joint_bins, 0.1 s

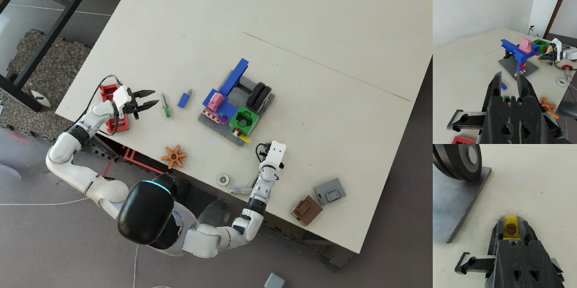R joints -26 -33 9 25 34 25 5, 407 -233 18, 86 7 -50, 8 -100 -1, 29. L joints -66 98 -83 -4 -94 -14 -33, 341 188 219, 72 -66 -21, -68 -74 0, 29. Camera 27 -169 1398, 21 9 -97, 41 -91 0

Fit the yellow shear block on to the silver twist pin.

127 128 128 129 128 128 128 0 128 128 128 128 128 128 128 90
